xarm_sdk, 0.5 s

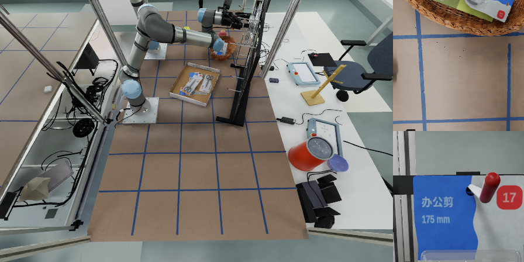R 763 -67 480, 96 -29 1, -29 -96 -1, 88. L 469 371 354, 0 0 -100, 0 -100 0, 87. Camera 433 -1113 997, -1 48 -87, 100 -1 -1
right.set_servo_cartesian([762.6, -67.2, 480.5, -38.9, -89.3, -158.0])
right.set_gripper_position(850)
left.set_servo_cartesian([468.8, 370.7, 353.7, 179.7, 0.0, 0.0])
left.set_gripper_position(847)

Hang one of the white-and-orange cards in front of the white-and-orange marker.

right.set_servo_cartesian([757.0, -65.2, 481.3, -33.6, -89.7, -163.2])
left.set_servo_cartesian([468.7, 370.9, 353.7, 179.7, 0.1, 0.0])
